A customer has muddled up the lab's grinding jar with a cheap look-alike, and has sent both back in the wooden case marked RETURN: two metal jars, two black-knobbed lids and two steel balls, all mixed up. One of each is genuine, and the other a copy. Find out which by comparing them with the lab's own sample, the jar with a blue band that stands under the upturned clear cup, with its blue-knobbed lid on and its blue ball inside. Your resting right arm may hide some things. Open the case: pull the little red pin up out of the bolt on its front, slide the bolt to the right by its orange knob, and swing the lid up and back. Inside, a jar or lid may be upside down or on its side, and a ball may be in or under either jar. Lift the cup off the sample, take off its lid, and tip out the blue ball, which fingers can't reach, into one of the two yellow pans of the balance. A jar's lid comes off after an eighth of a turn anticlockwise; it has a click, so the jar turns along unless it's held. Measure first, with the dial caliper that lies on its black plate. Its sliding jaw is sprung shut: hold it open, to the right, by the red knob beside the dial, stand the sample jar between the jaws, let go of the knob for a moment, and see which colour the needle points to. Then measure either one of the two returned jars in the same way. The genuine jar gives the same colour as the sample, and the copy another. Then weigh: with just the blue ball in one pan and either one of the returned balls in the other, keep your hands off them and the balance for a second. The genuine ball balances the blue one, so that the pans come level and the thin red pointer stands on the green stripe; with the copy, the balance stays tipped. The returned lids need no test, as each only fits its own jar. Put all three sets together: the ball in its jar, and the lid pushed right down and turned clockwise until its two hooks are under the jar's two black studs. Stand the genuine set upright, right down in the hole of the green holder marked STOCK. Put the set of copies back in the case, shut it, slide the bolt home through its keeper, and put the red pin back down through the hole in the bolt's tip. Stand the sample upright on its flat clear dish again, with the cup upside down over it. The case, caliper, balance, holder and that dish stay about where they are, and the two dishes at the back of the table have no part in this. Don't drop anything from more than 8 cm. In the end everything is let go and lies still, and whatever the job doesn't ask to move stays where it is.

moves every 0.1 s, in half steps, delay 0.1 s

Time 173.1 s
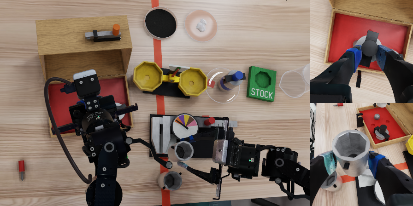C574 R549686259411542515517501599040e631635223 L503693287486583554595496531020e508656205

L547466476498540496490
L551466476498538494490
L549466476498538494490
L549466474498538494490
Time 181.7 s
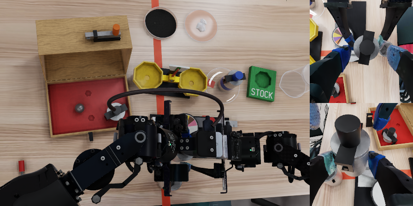C574 R549686259410543499500501600040e630635227 L552674258561579499499499400050e476636228

L492442504e479462517
L492442502e479460517
R521504513500510500490 L469484511502494500486
R543508526498522498490 L453524518502486500486
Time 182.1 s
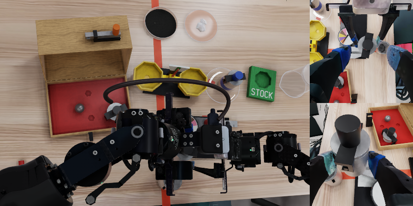C574 R549686259410543500500501600040e630635227 L550663259561579500500500400050e473630232

R553510528496526496490 L443544521500482502492
R553512526496528496490 L447544520498482500500
R551510528496528496490 L443546521498482500500
R551510526496526496490 L445544519498482502500
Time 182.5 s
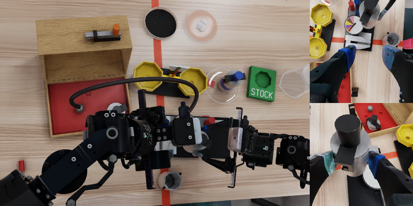C574 R559687265412545516519502598040e633632224 L540669264562578508512501401037e468627224

R551510526496526496490 L445542519498482502500e485480483
R555512527496528496490 L445544521498482500500e487480487
R553512526498526496490 L441546521498482504500
R553510526498526496490 L443542523498480502500
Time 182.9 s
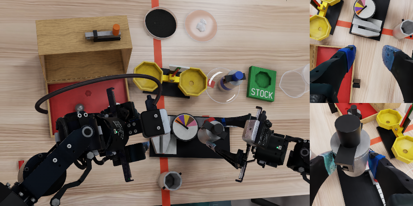C574 R568689271417547531537504593040e636630221 L530677269561578515524501403037e465624220

R555508529496528496490 L443546519498480502500
R553510526496526496490 L443546519498482502500
R555512527496526496490 L443546519498482502500
R557512529496526496490 L441546519498480502500
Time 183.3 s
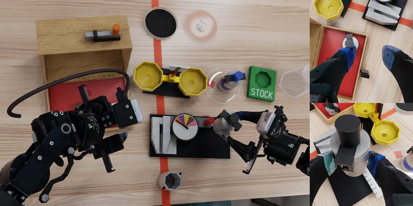C574 R578690276425549545554505584040e637628219 L519686274558578523537501407037e465624219

R557512529498526494490 L447544518498482500500
R553512528498526494490 L449544520498482500500e504502510
R555512529496528494490 L447546520498482500500e505504514
R551512530496526496490 L445544519498482502500
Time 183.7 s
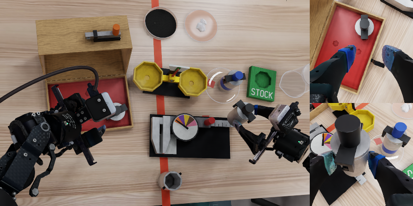C574 R588692282437552557569505572040e638627218 L508694277555578529548499412037e465625219

R550512534496526496490 L447540524500482502500
R550514538496528494490 L447542524500482500500
R542512536498526496490 L449542520498484500500
R540512544498528496490 L469526511498490502500
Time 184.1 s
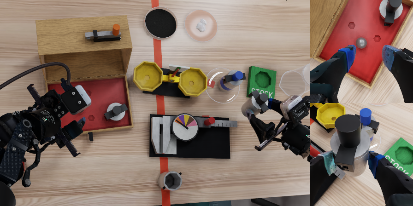C574 R598695289451556567582504557040e637628218 L497703282550579537559500420037e467628221

R545514556498532496490 L492508504
R536508546500524496490
R536508546500524496490 Le498490510
R542512548498528496490 Le498490510
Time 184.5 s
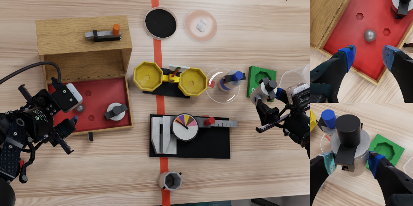C574 R606698297466558574592503540040e635631220 L495705283548579537562500421037e469630222

R534508544498524498490
R532506538498522498490 L498498502
R528506535500520498490
R524504533500516496490
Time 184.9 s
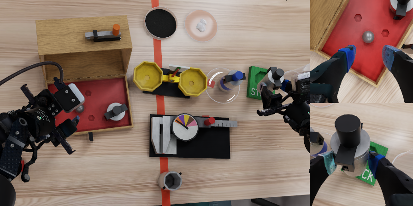C574 R612700305479560577597502524040e632635223 L495705283548579537561500421037e468629223

R521504527500514498490
R517502523500512498490
R513502517500508498490
R506506510
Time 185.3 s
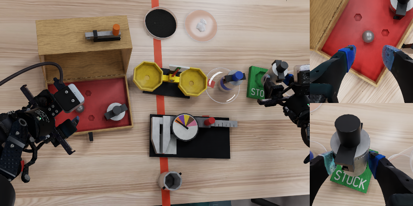C574 R616701309487561578599501516040e629637226 L495705283548579537561500421037e468629223

R504510506
R500512504
R498512504
R498510504
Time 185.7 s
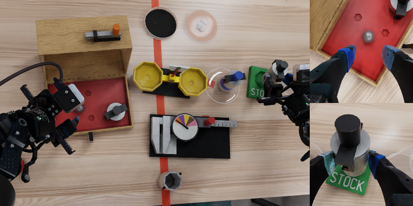C574 R617703310489561578599500513040e627638227 L495705283548579537561500421037e468629223

R498504504
R500498504
R498496504
R498496504
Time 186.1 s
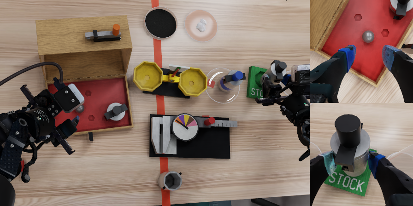C574 R617704310489561578599500513040e626638228 L495705283548579537561500421037e468629223

hold
hold
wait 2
R498502502 L506514504
R496506504 L512528507
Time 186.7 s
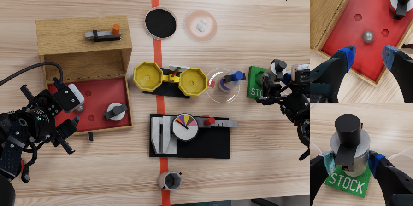C574 R617704311489561579599500514040e626638228 L495705283548579537562500421037e469629224

R496510504 L522540511
R496512502 L523542515
R500514500 L517530515
R500514500 L508520508
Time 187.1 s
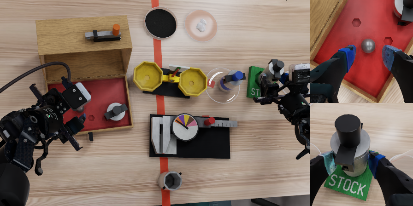C574 R616706311489560579599500514040e624639229 L499712286549579538562499421037e473633227

R500510502 L502510502
R500508506 L498506498
R500506502512500501490 L502504498500502500463
R500504496524500503490 L502504498500502500463
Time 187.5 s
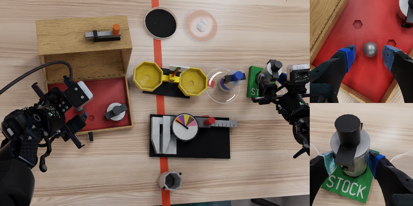C574 R616707312488559580599500514040e622641230 L500713287548579538562500422030e475635228

R501512486526502503490 L500504496498502500478
R505518482524502503490 L502504496498502500480
R505516486512502503490 L500496498498500502480
R504516490 L502486498500500500480
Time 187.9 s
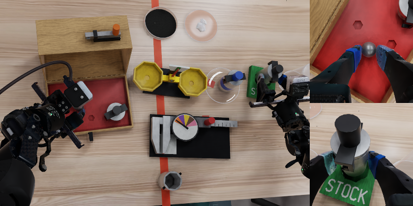C574 R615707312487541590599500514040e617644231 L500713287549579538562500421021e475635228

R504512492494500498490 L502466498
R502512492494500498490 L498450500
R502512492494500498490 L515442489502504498490
R502512492494500498490 L535442476500510498490
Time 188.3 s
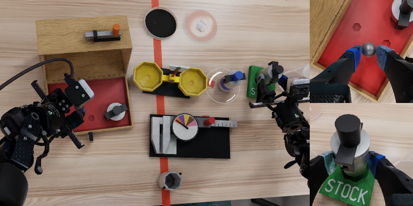C574 R616707312487540591599501514040e616644231 L500707286548580537561500420021e471631226

R502510494 L548444468500514498490
R502508496 L531464477500508498490
R502508494 L537476472500508498490
R502510494 L546484460500510498490
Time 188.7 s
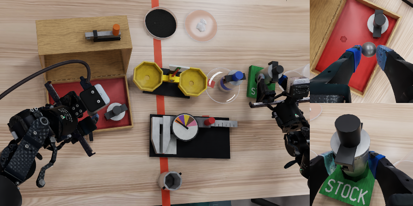C574 R616707312487540591599501514040e616644231 L507698281551579533555500416021e466626222

R502508494 L560482451500514496490
R502508494 L538488466500508498490
R502508494 L538496464498508500490
R502508494 L546502458498510500490
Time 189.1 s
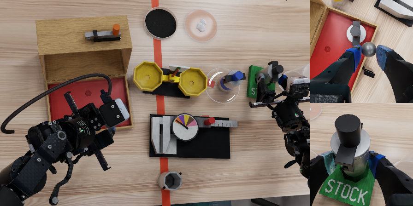C574 R616707312487540591599500514040e616644231 L516694275554579531549501413021e465625220

R502508494 L563504447498514498490
R502508494 L542504462500508498490
R502508494 L544500462500510498490
R502508494 L548502458500510500490
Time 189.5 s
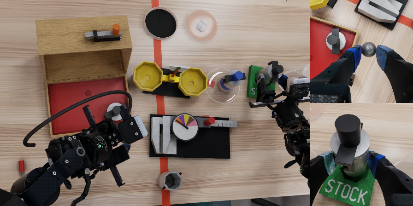C574 R616707312487540591599500514040e616644231 L524695267555579527543500410021e466626219

R502508494 L565502447498514498490e513528487
R502508494 L546502462498510498490e511526484
R504508494 L546498466498508496490
R502508494 L550500460500510498490
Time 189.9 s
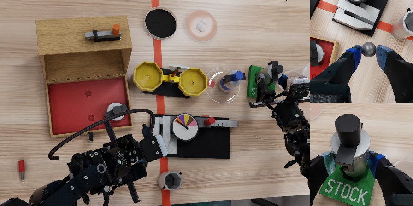C574 R616707312487540591599501514040e616644231 L534696259557579522537500407021e467630217

R502508494 L560500451500512496490
R502508496 L544500462498510498490
R502508496 L533500470498508498490
R502506496 L531500475e515522487
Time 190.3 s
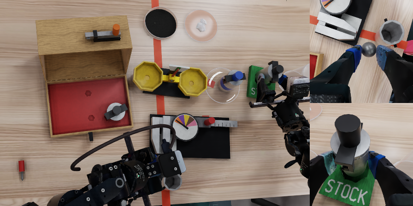C574 R616707312487540591599501514040e616644231 L542696252558579519531500405021e470633217

R502506496 L533500472498506498490e517524485
R502508494 L529498479
R502508494 L521498485500504498490
R502506494 L517500485
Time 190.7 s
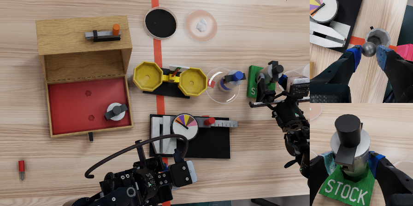C574 R616707312487540591599501514040e616644231 L548696247559579516527499404021e472637215

R502506494 L515500487500504500490
R500508496 L515500485
R500508494 L515498487
R502506494 L515498489500502498490
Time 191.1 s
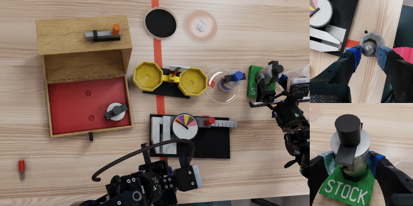C574 R616707312487540591599501514040e616644231 L550696245559579515525500403021e473638215

R502508494 L512498491e509510486
R500508494 L506500494e507508486
R502506494 L504498496
R502506494
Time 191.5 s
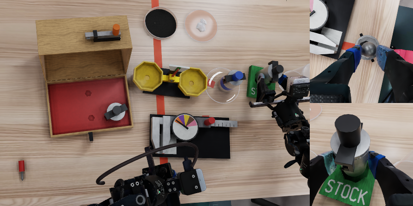C574 R616707312487540591599501514040e616644231 L552697244559579515525500403021e475640214

R500508494
R500508494
R502506494
R502506494
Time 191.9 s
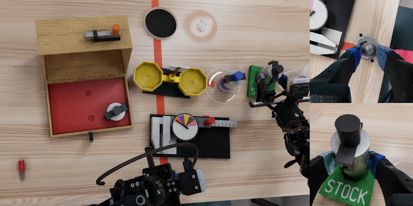C574 R616707312487540591599501514040e616644231 L552697244560579515525500403021e475640214

R502508494
R500508494
R502506494
R502506494
R502508494
R500508494
